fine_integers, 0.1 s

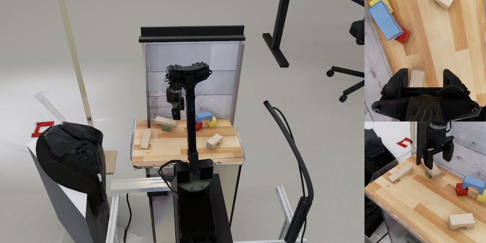R 329 24 112, -2 -7 -100, -96 27 0, 56. Camera -581 70 808, 77 -5 -63, -6 -100 0
32883,2414,11153,18649,-24534,703,5600

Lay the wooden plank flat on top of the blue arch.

34099,4261,10342,18302,-25184,385,5600
